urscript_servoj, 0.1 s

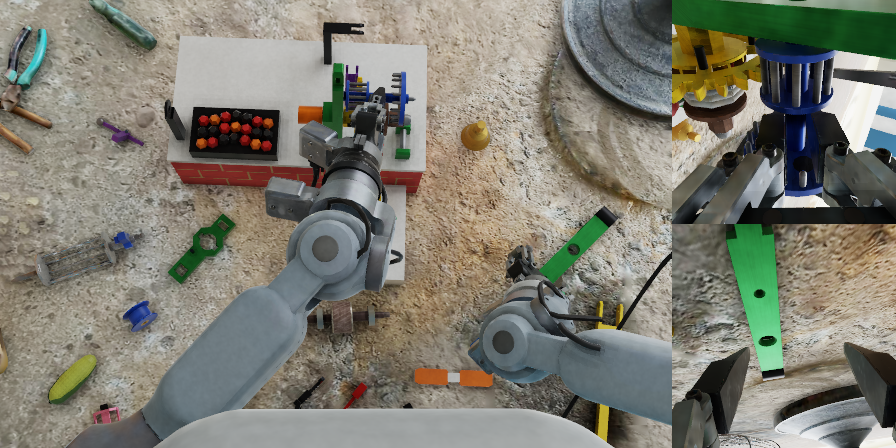R joints -38 40 -56 100 -78 -40 -63, 341 -306 75, 49 -34 -80, 71 70 13, 63. L joints 58 -81 12 -101 -100 -32 -36, 524 -50 282, 84 -23 -50, 51 -2 86, 13. Camera 104 12 1201, 26 0 -97, -1 -100 0
servoj([-0.6691, 0.6995, -0.9827, 1.7397, -1.3629, -0.7018, -1.1003]) # right
rq_move(96) # right
servoj([1.0196, -1.4152, 0.2052, -1.7673, -1.7390, -0.5663, -0.6264]) # left
rq_move(223) # left

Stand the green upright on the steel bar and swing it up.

servoj([-0.7374, 0.7748, -0.9411, 1.6739, -1.5371, -0.7244, -1.2298]) # right
rq_move(95) # right
servoj([1.0208, -1.4118, 0.2005, -1.7685, -1.7347, -0.5731, -0.6266]) # left
rq_move(255) # left
